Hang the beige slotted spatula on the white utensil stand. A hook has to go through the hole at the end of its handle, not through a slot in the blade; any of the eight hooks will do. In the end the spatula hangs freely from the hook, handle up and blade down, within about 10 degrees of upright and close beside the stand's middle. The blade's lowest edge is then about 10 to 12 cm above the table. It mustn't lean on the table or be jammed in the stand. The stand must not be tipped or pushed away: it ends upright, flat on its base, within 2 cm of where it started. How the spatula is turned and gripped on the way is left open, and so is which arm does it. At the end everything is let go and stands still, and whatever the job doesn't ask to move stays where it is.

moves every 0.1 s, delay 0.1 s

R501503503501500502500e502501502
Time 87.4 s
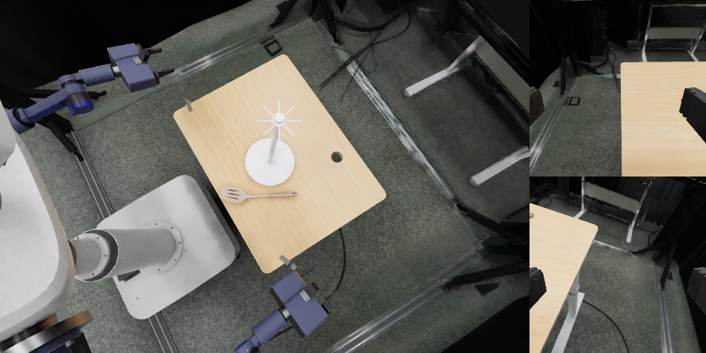C578 R544701216579539548560470425082e424680121 L414688392578534552555503416082e285671304

R502515509504502507500e508505507
R503527520508503514500e516510515
R503537532511504520500e524514523
R500543546514504525500e532516530
R494545559514504529500e540516537
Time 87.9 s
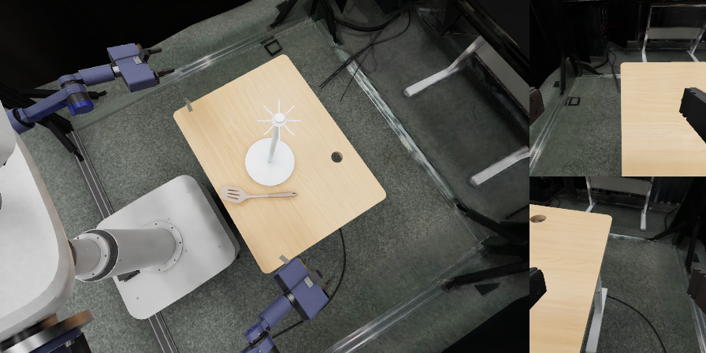C578 R546713227571549550560495420082e433685129 L414688392578534552555503416082e285671304

R487544569512503533500e546514542
R480541575510502534500e552510546
R474535576506502534500e555504548
R469529572501502533500e557498550
R467522564496502530500e558491550
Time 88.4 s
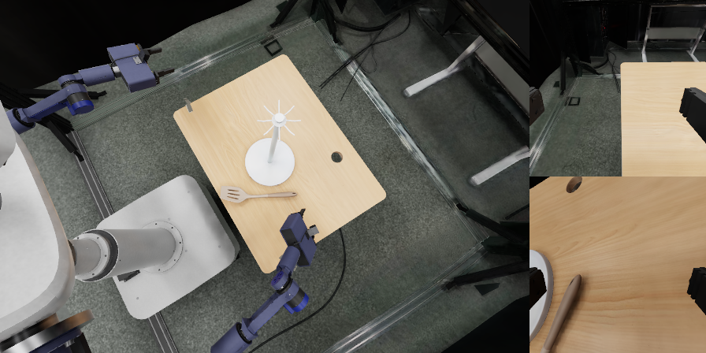C578 R536735264536573558542543420082e458689151 L414688392578534552555503416082e285671304

R469516551492502526500e556485548
R474512537488503522500e553479544
R481508523486504518500e549475541
R490504511485505513500e543474535
R497502502484506509500e536474530
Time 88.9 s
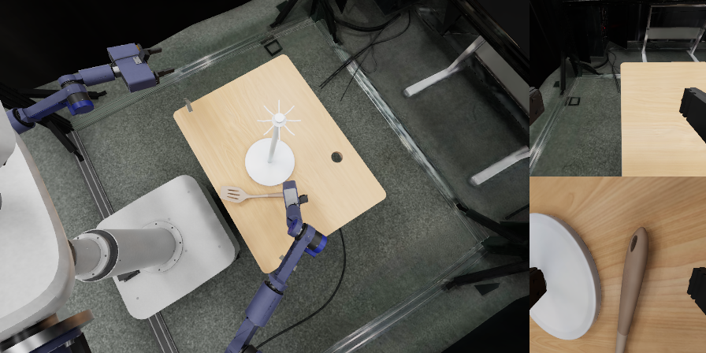C578 R523742286505591542517541410082e486680173 L414688392578534552555503416082e285671304

R502500496486506506500e528477524
R504499495490505504500e520482516
R503500495494503502500e512489508
R501501497e504496503
R500502498
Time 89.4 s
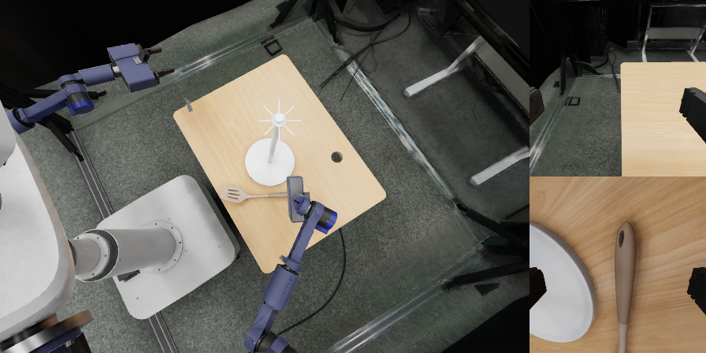C578 R523741285500597525508525403082e498671183 L414688392578534552555503416082e285671304

R500502498
R499502498
R499502498
hold
R499507500496501500463
R497512502493501499463
R496511504493500499475
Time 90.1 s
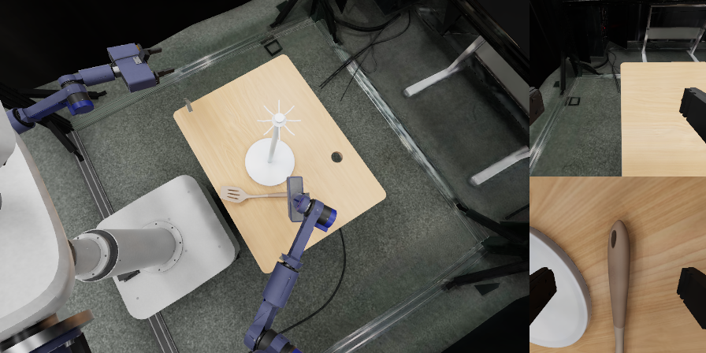C578 R523744285500598521506521402062e498670186 L414688392578534552555503416082e285671304

R498506502496500500492
R498506502497500500500
R499509502496500500500
R498509502495500500500
R498507502495500500500
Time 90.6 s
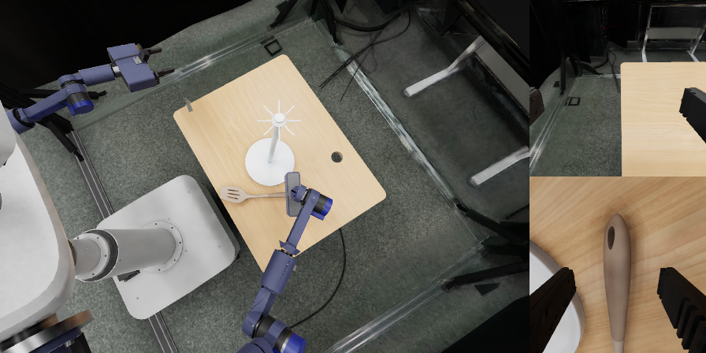C578 R522749286500599512506512401047e497668193 L414688392578534552555503416082e285671304

R498505501497500500500
R499505501497500499500
R500506500497500499500
R500505501497500500500
R500506500
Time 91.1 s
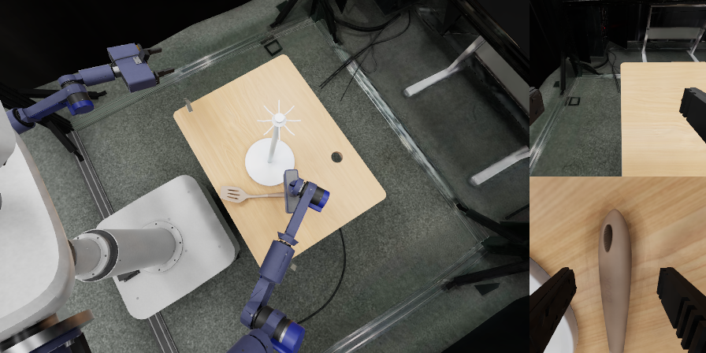C578 R522752286500600506506506400047e496666199 L414688392578534552555503416082e285671304

R500504501498500500500
R500504501497500500500
R500503502
R499503501498500500500
R500504500
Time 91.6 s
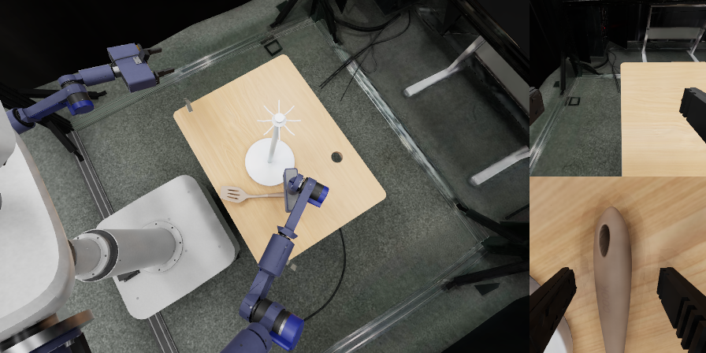C578 R521754286500600501506501400047e495665203 L414688392578534552555503416082e285671304

R500503500
R499503500
R499504500
R500504500
R499504499
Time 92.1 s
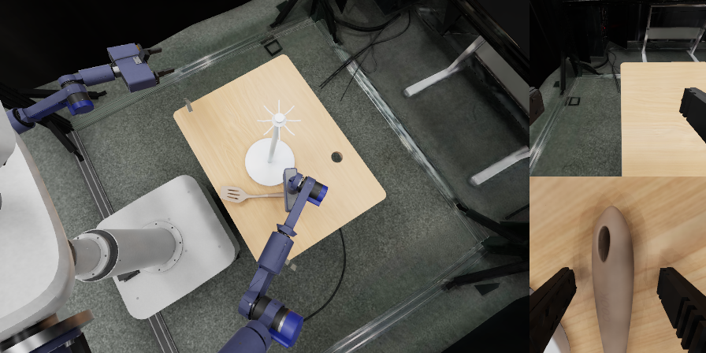C578 R521756286500600500506500400047e494664205 L414688392578534552555503416082e285671304

R499504499
R499503500
R499502500500501500460
R500501500500501500460
R500500500500500500466
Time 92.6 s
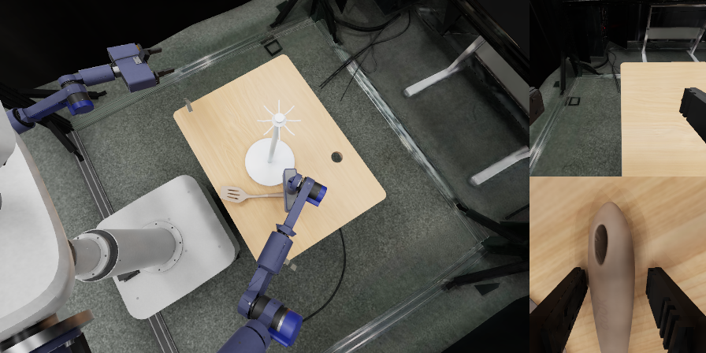C578 R521757286500600500505500400028e494664205 L414688392578534552555503416082e285671304

R500500499500500500479
R500500499500500500479
R500500500500500500479
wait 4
R500491500502497497490
R500482500505494494490
R496470500508492491490
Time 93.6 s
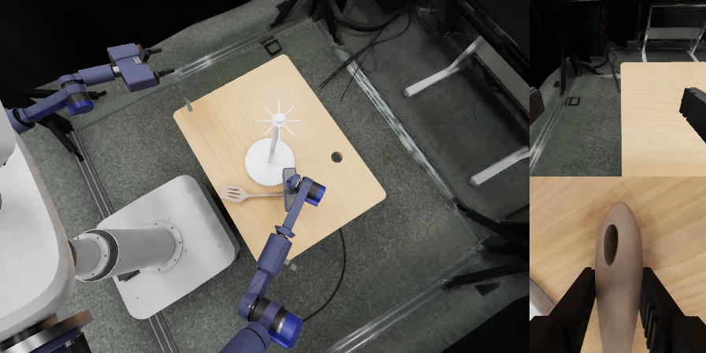C578 R521754287504600503508503400022e495665202 L414688392578534552555503416082e285671304

R493461501510491490490
R489459501510490489490
R487460501510490489490
R484461501510489489490
R484461502510490489490
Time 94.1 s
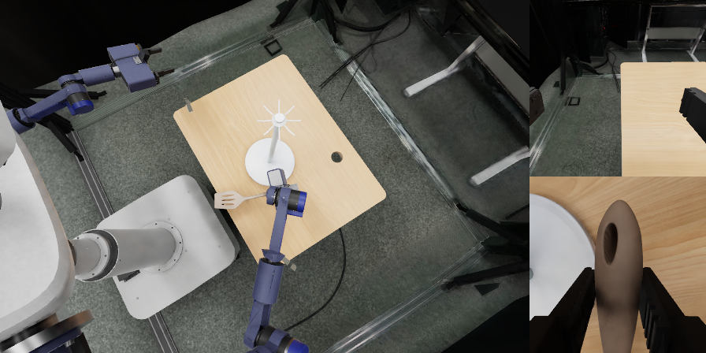C578 R516734288520595523528517405022e498670185 L414688392578534552555503416082e285671304

R482461503510490489490
R481461503510490489490
R480462504510490489490
R479462504510490489490
R479462505510490489490
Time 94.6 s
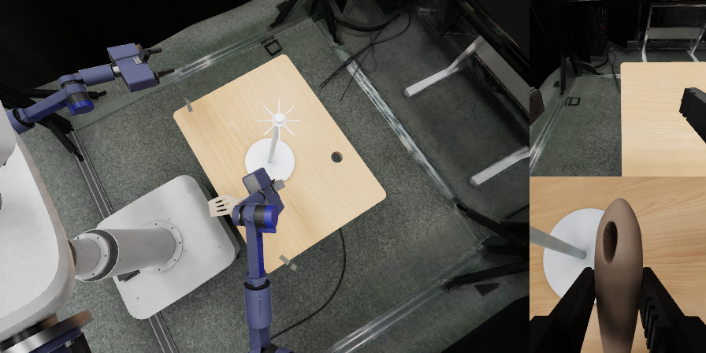C578 R506713290533583544549525416022e501670175 L414688392578534552555503416082e285671304

R479462505510490489490
R479462506511490489490
R479462507511490489490
R479461507510490489490
R480461507510490489490
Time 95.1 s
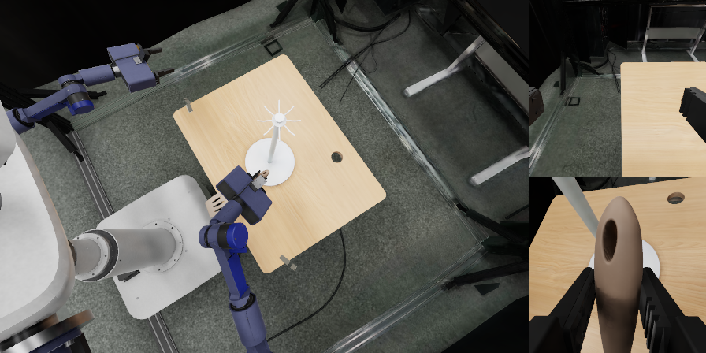C578 R494693294539566565568527432022e503669171 L414688392578534552555503416082e285671304

R482460508510490488490
R483460509510490489490
R486458511511489489490
R490457512511489489490
R495464511510490489490
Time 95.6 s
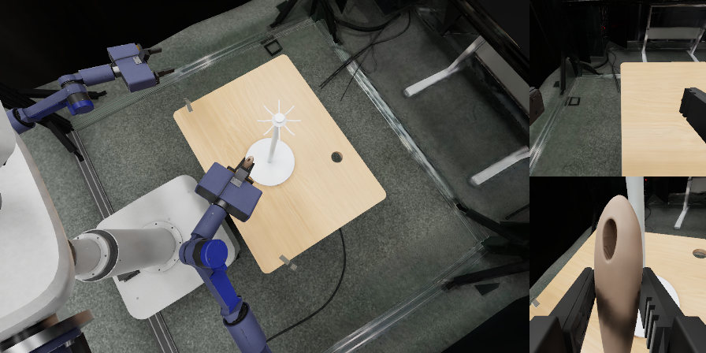C578 R486671299536544583585521452022e506666169 L414688392578534552555503416082e285671304

R500469510510490489490
R503478507509492490490
R504484505507494492490
R502492502503496496490
R501498501
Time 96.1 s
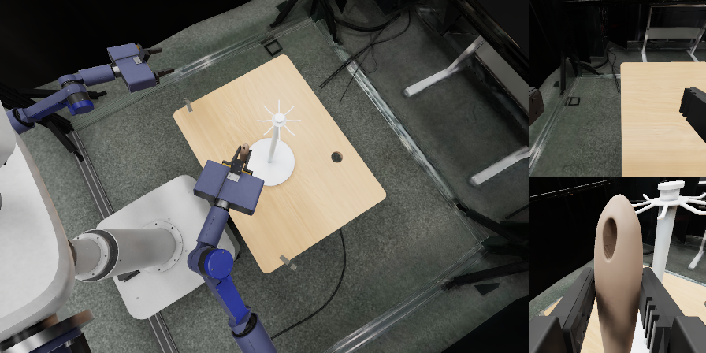C578 R485658303528525593594512468022e512661165 L414688392578534552555503416082e285671304

hold
hold
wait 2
R503500502
R506501504500500501490
R506501504
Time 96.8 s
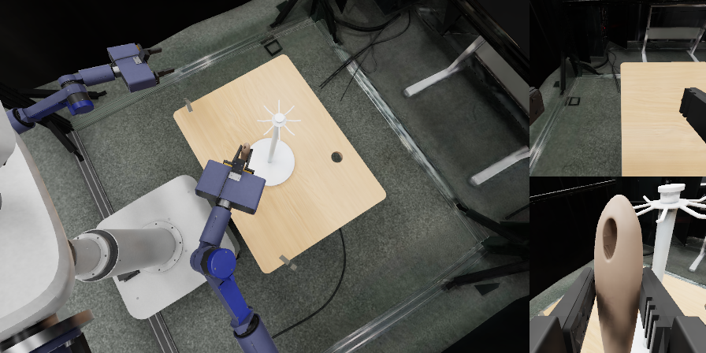C578 R486659304528525593594512469022e513659164 L414688392578534552555503416082e285671304

R505501504500499501490
R504500504
R505501503
R503501502
R503501502
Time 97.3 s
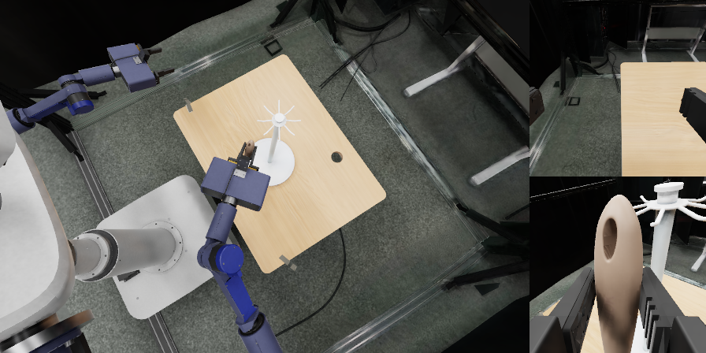C578 R489659305526525593594513470022e514658164 L414688392578534552555503416082e285671304

R504500503500499501490
R504500503
R504501503
R503501502
R502500503
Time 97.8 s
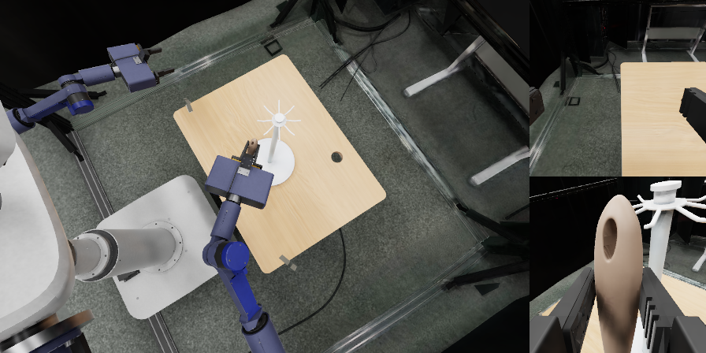C578 R490659307526525593595513470022e515657164 L414688392578534552555503416082e285671304

R501500503
R502501503
R502500503
R502500503
R501500503
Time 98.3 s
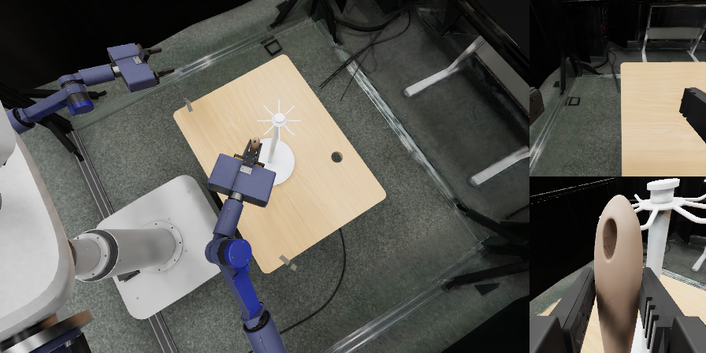C578 R492660308526526593595513470022e515656165 L414688392578534552555503416082e285671304

R501501503
R502501502
R502501502
R502500501
hold
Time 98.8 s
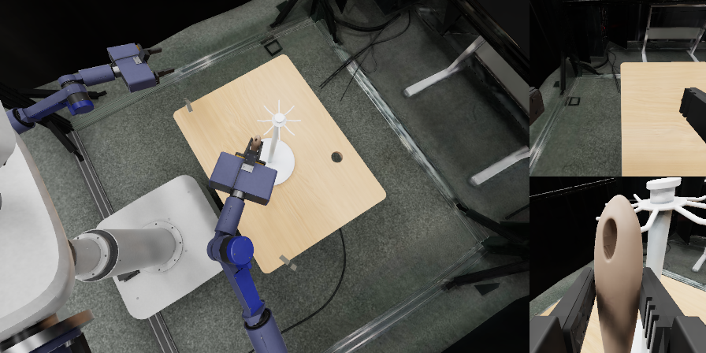C578 R493660309526526593595513470022e515656165 L414688392578534552555503416082e285671304

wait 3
R501501501
R502501501
R503502500
R504502500
R503501500
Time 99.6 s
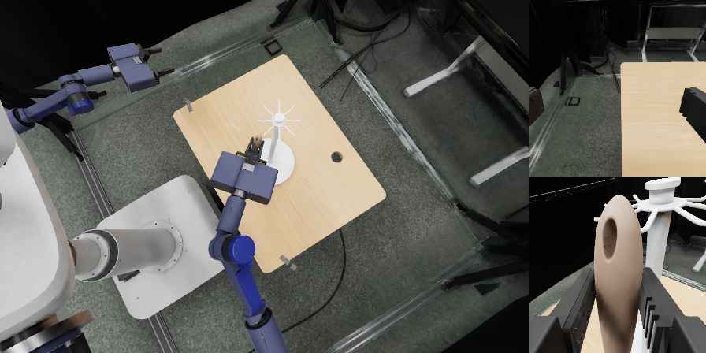C578 R493660310525525593595513471022e515656165 L414688392578534552555503416082e285671304

R502500501
R503501502
R503501502
R501500502499499501490
R500500503
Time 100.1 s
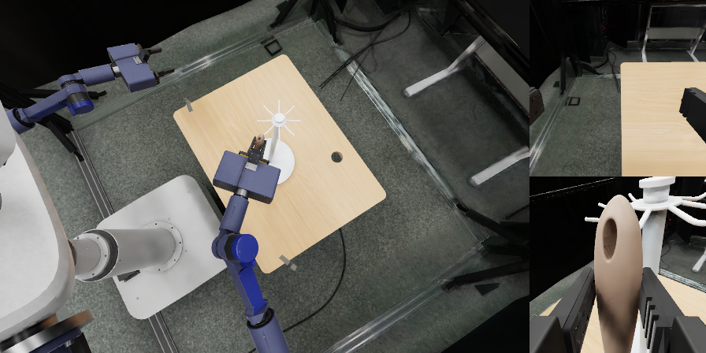C578 R495661310525526593595514471022e516656165 L414688392578534552555503416082e285671304

R501500504
R501501503
R502501502
R502501503
R501501502
